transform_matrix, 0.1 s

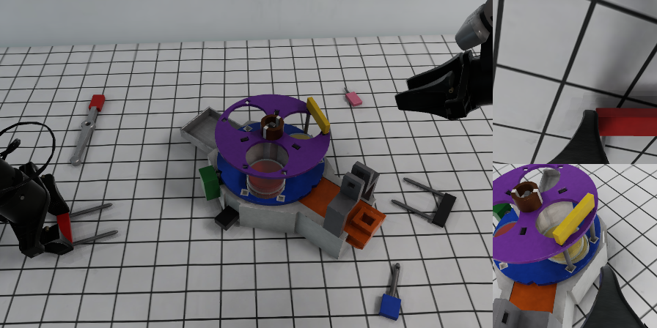R 454 -162 189, 37 76 -53, 82 -53 -20, 43. L 361 331 21, 10 -23 -97, 95 32 2, 61. Camera 17 48 581, 64 1 -77, -1 -100 -2
right matrix: 0.433 0.822 0.370 0.454 0.364 -0.535 0.763 -0.162 0.825 -0.196 -0.530 0.189; gripper: 0.043
left matrix: -0.303 0.948 0.098 0.361 0.919 0.317 -0.234 0.331 -0.253 0.019 -0.967 0.021; gripper: 0.061

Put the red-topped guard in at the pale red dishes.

right matrix: 0.433 0.822 0.370 0.454 0.363 -0.535 0.763 -0.162 0.825 -0.196 -0.530 0.189; gripper: 0.042
left matrix: -0.167 0.962 0.215 0.386 0.953 0.213 -0.215 0.321 -0.253 0.170 -0.953 0.056; gripper: 0.021
